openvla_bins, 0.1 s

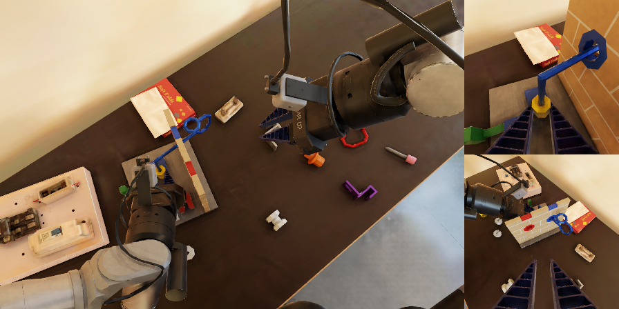R 56 -42 599, -73 22 64, 1 -94 33, 21. L -167 43 794, -8 -60 79, 99 -10 3, 24. Camera 810, 0 -35 -94

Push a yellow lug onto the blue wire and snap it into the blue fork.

128 128 128 128 128 128 54 126 125 129 129 131 135 0
